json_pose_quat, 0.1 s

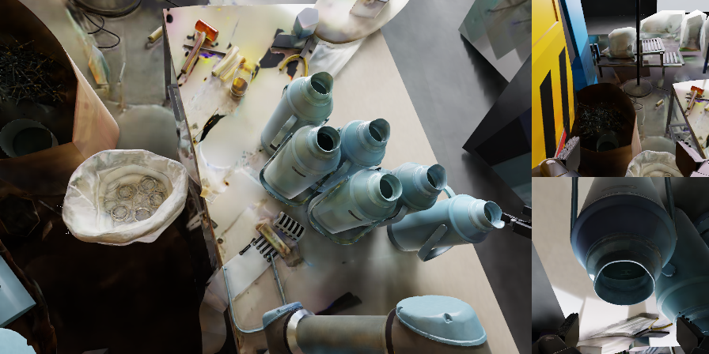R 394 -879 985, 61 11 -79, -17 99 0, 87. L 265 240 1274, 81 20 -55, 17 -98 -10, 87. Camera 296 1 1579, 30 -29 -91, -8 -96 27
{"right": {"position": [0.394, -0.879, 0.985], "rotation": [0.325, -0.082, 0.942, 0.028], "gripper": 0.087}, "left": {"position": [0.265, 0.240, 1.274], "rotation": [0.085, -0.879, -0.053, -0.466], "gripper": 0.087}}

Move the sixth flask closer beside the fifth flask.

{"right": {"position": [0.397, -0.879, 0.966], "gripper": 0.088}}
